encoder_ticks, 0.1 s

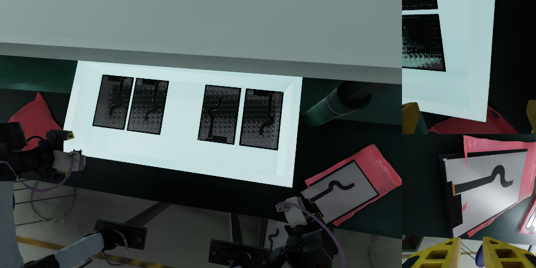R joints -44 59 30 -20 5 -84, 189 -438 97, 39 -52 -76, 47 -60 65, 19. L joints 25 92 90 -77 5 115, 296 354 201, 20 0 -98, -98 1 -20, 93. Camera 331 -149 840, 11 13 -99, 12 -99 -12
1543,2723,2384,1816,2110,1090,19,2335,3093,3068,1171,2103,3358,93

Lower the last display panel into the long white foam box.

1541,2706,2369,1847,2104,1083,19,2334,3073,3051,1162,2105,3363,94
